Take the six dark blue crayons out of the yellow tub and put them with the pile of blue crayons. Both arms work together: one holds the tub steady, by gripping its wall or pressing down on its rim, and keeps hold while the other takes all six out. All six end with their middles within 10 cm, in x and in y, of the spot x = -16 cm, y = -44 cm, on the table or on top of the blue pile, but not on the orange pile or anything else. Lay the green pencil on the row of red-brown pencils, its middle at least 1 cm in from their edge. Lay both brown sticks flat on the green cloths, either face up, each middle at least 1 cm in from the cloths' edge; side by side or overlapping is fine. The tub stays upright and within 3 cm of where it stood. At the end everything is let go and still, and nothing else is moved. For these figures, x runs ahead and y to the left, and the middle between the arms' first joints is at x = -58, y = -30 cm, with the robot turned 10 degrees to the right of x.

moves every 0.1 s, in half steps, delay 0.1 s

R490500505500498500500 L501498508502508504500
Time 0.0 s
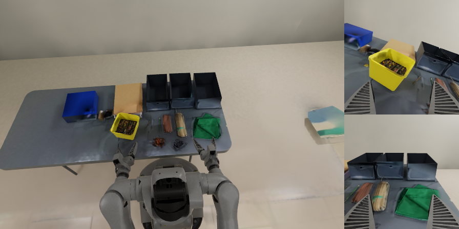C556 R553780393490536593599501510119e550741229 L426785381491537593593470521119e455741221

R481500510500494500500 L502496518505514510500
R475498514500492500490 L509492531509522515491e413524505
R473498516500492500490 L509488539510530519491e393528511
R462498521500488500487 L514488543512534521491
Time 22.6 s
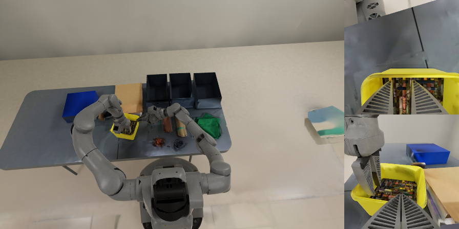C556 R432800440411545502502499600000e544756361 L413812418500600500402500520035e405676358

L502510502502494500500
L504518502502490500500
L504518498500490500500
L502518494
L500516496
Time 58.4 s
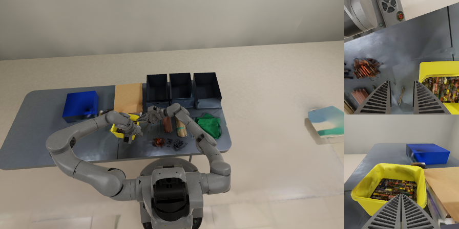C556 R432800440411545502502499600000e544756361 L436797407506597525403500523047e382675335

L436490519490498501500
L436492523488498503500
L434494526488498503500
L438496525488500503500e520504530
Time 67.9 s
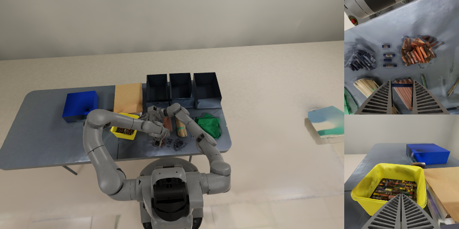C556 R432800440411545502502499600000e544756361 L486812414510592538404500527041e418674364

L547554514502500500500
L535548509
L520538504e513540513
L508534503e503534508
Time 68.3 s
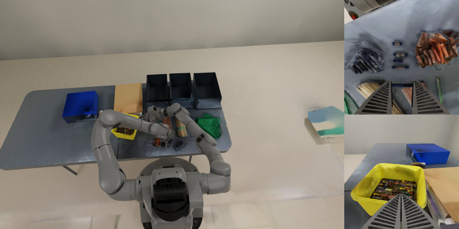C556 R432800440411545502502499600000e544756361 L496821417511591539404499527041e427683369

L498532496
L500524498
L504518500
L504516500
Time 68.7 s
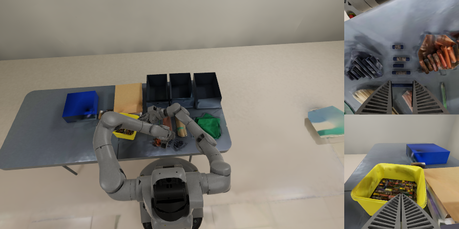C556 R432800440411545502502499600000e544756361 L496826417510592539404499527041e428687370

L502510500500500498514
L502504500500500498508
hold
hold
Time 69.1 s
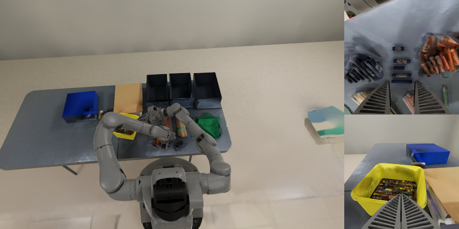C556 R432800440411545502502499600000e544756361 L496828417511592539404500528050e428688371

hold
hold
L496468496
L493438491
L463424489
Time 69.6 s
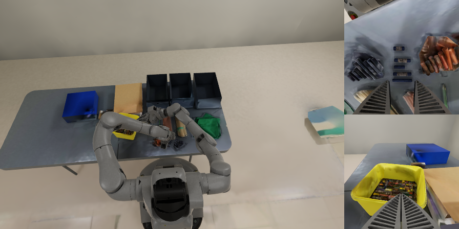C556 R432800440411545502502499600000e544756361 L496824416512591539404500528050e426686369

L437424487498498502500
L425442488
L426460494498498502500e433472464
L436470495496498502500e439484465
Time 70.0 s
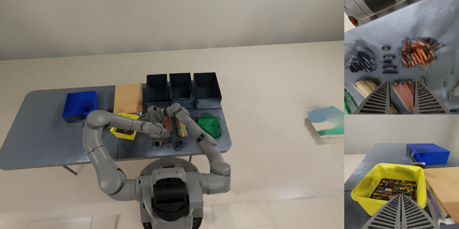C556 R432800440411545502502499600000e544756361 L486813414511592538404500527050e417676364

L436470495
L432470492498498502500
L436470493
L436470495498498500500
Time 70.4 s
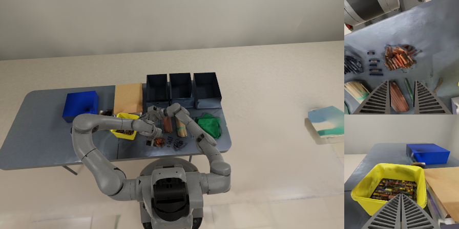C556 R432800440411545502502499600000e544756361 L473808411509593535403500526050e405673357

L434470494496498500500
L436470499
L434472502498498502500
L432474502496498502500
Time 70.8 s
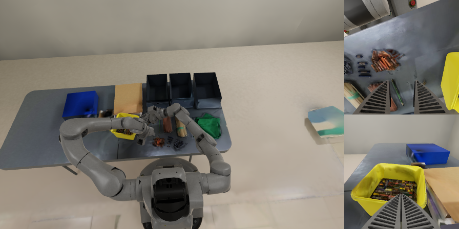C556 R432800440411545502502499600000e544756361 L458803410508594533403500525050e395670347

L433476506496498502500e463504461
L431478510494498501500e469506467
L427484510492496503500
L431484512494498503500
